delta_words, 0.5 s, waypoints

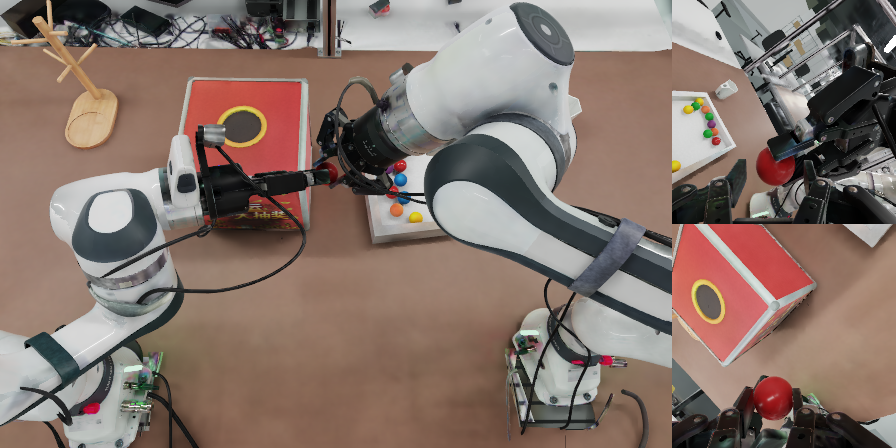R -1 541 312, -53 84 9, 60 45 -66, 35. L -18 550 308, 94 19 29, 32 -83 -46, 52. Camera 1027, 2 92 38, 100 -2 0

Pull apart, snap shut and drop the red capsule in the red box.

R right 2 near 1 tipaway 0 close 34 L right 2 down 1 away 1 tipaway 0 open 1
